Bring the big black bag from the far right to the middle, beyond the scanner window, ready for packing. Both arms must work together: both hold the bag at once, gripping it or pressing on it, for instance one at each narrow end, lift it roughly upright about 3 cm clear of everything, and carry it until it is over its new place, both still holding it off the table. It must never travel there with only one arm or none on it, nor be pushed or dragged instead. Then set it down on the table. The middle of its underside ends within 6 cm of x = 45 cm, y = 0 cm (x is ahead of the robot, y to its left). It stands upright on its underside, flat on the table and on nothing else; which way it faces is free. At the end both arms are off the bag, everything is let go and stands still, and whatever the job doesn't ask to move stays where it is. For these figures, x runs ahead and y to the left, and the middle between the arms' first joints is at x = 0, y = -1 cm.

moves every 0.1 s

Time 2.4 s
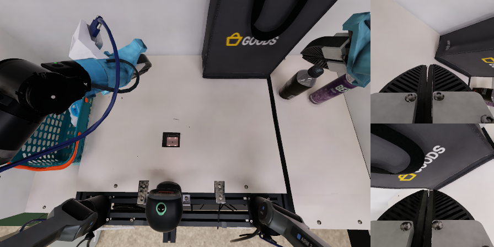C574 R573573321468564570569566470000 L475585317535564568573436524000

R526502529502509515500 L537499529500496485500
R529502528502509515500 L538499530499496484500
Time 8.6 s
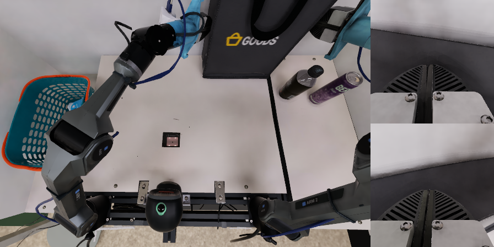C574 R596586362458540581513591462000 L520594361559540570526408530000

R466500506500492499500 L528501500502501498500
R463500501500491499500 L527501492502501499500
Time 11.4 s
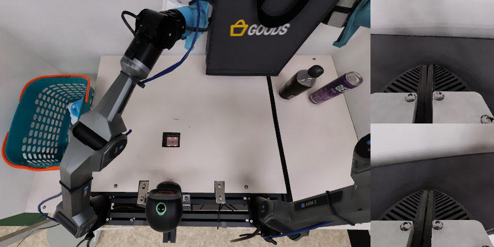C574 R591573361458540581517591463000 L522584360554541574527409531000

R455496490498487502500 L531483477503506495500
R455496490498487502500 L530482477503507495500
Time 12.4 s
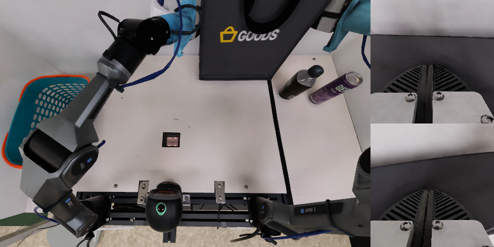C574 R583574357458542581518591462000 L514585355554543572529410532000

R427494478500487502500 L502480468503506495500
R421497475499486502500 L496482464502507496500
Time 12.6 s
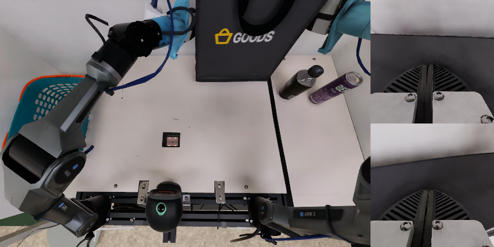C574 R579573355459542581518591463000 L510585353555542572528409531000

R429496479499486503500 L504481470503506496500
R426496477498486503500 L502482469503507496500
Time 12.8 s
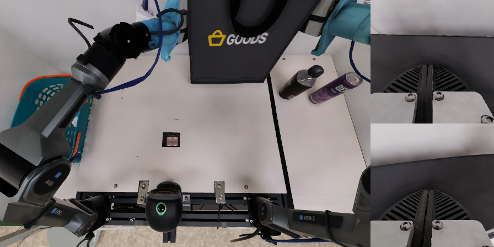C574 R574573353459541581519591463000 L505584351555542572528409531000

R426498475498486503500 L501483468502507496500
R419499471498485503500 L495486464501507496500
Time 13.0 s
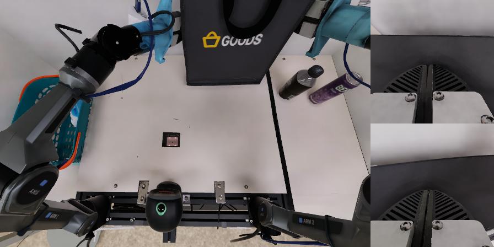C574 R568572351459541582519591464000 L500584348556541572528409530000

R428499475498485503500 L504486469501507496500
R427500473497485503500 L502486468501507497500
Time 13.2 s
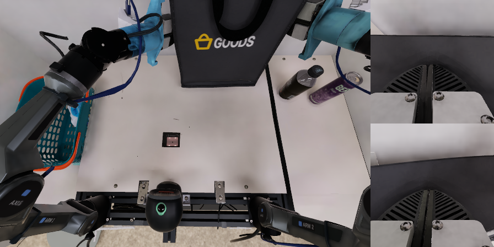C574 R563572350459540582519592465000 L495584346555540573527409530000

R426501472497486503500 L502486467500508497500
R420502468497486503500 L496488463500509498500
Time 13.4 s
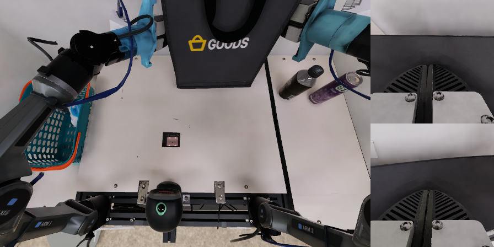C574 R558572348459540582518592465000 L489583345554540574527408530000

R430502472497485503500 L506488467500509497500
R430503471496485502500 L506490464499511497500
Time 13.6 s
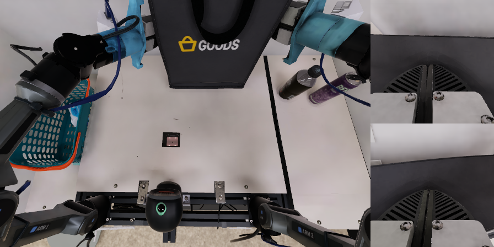C574 R553571346457539582518592465000 L484582343553539575526408529000

R431504470496486501500 L508493462498512497500
R425504467496486501500 L501494458498513498500
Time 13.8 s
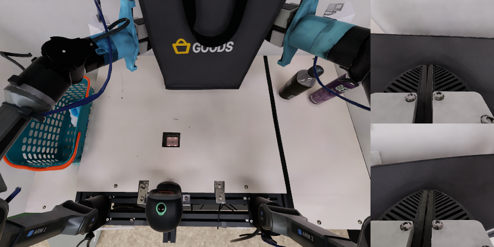C574 R548571344457539582518592465000 L479582341553539576526408529000

R435504470496486501500 L511493463498513498500
R434505469496486502500 L510492461498513497500
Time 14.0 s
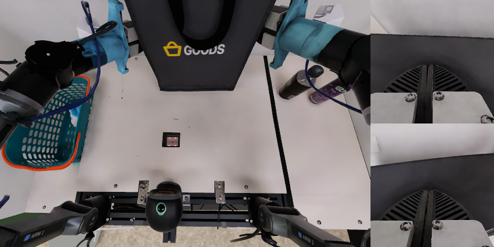C574 R543571343457539581519592466000 L475582340552539576526408530000

R434506468496487502500 L510493460498514497500
R427506465496487501500 L504494456497515497500
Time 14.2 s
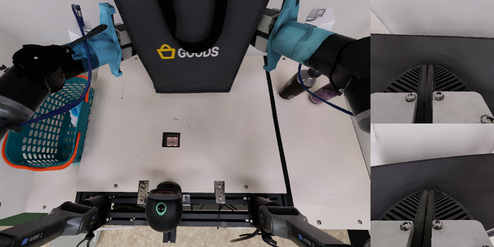C574 R539571341456539581518592466000 L470582338552540576527408530000

R424506463496487501500 L500494456497515497500
R437506467496487501500 L513493461498515497500
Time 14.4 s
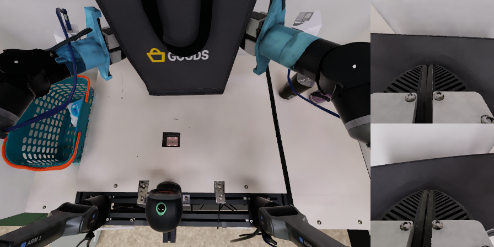C574 R531571338455538581519592467000 L462582334551541576527409531000

R450506472495488501500 L526492466499515496500
R454506474495488501500 L530493467498516496500
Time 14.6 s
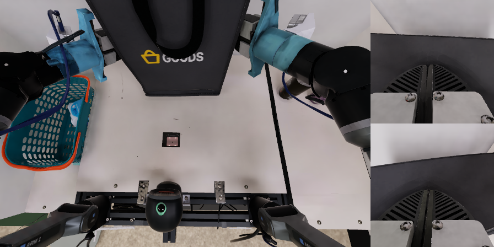C574 R529571337455538581519592467000 L460582334550541576527409531000

R451507473495488501500 L527494465498516496500
R453516473496488501500 L529503467498516496500
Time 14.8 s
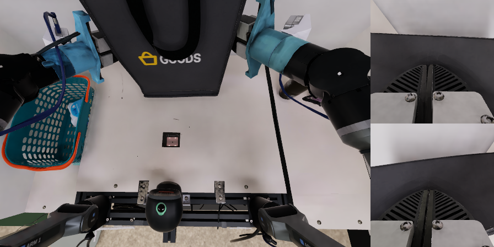C574 R527571336455538581519592467000 L458582332551541576527409531000

R458526475496488501500 L534512470498516496500
R463532478496488500500 L539518472499516496500
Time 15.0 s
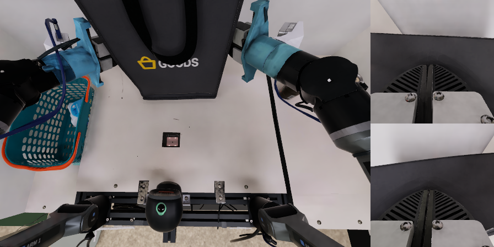C574 R526575335455539581519592466000 L457586331551542575529409531000

R464530479496488501500 L540517474499516495500
R463526479496488501500 L539513477499514494500
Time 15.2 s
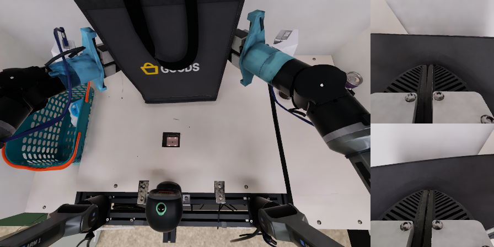C574 R526579335456539581519592466000 L458590329552542574529410531000

R462519479496487501500 L538505479499514494500
R461517479496487502500 L537503480499513495500
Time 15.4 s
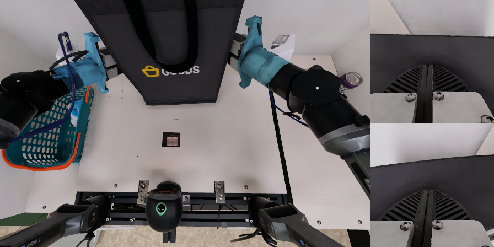C574 R526581335457539582519592467000 L458593329552542574529410531000

R461517480496486502500 L537502480500513495500
R461517480496486502500 L536503480500513495500
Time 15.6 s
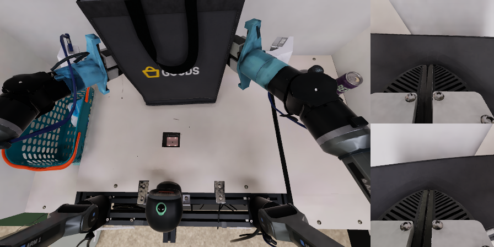C574 R527583335457538582519592467000 L458593329552542574529409531000

R461517480496486501500 L537504480499514495500
R460517480495486501500 L537505480499514495500
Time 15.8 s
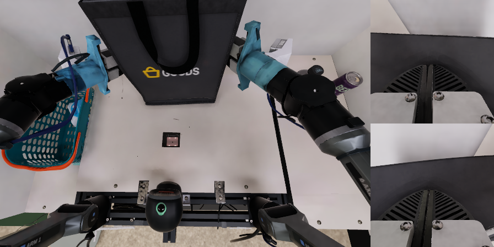C574 R527584335457538582518592467000 L458594329552541575528409530000

R460518480495486501500 L536507480498513495500
R459518479496485501500 L536509480498513495500
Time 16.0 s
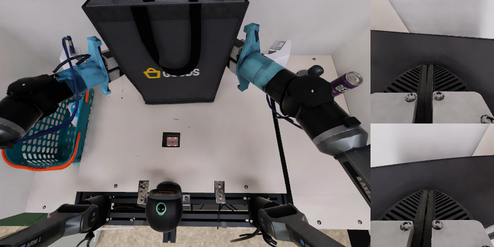C574 R527585335458539582518592466000 L458594329553540575528409530000

R459515479496485501500 L535507480498513496500
R458512479496484501500 L535506480498513496500
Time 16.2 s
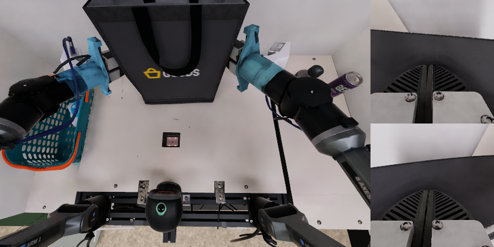C574 R527586335458538582517592466000 L458594329553540575528408529000

R458512479496484501500 L535506480497513496500
R458512479496484500500 L535506480497514496500
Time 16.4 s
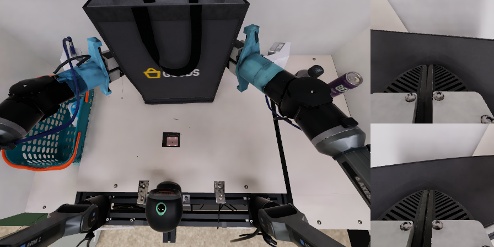C574 R527586335458538582517592466000 L458594329553540575527408529000

R458512479496484500500 L535506480497514496500
R458512479496484501500 L535506480497514496500
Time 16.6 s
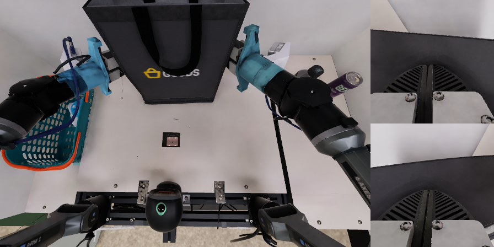C574 R527586335458538582517592466000 L458595329553540575527408529000

R458512479496484500500 L535506479497514496500
R458512479496484500500 L535506480497513496500
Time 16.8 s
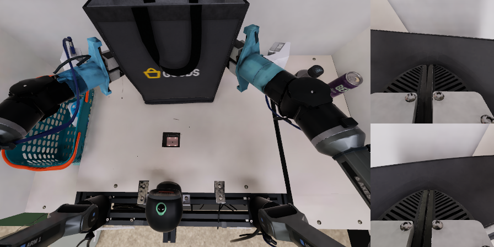C574 R527586335458538582517593466000 L458595329553540575527408529000

R458512479496484500500 L535506480497514496500
R468511482496486500500 L525505485497512496500
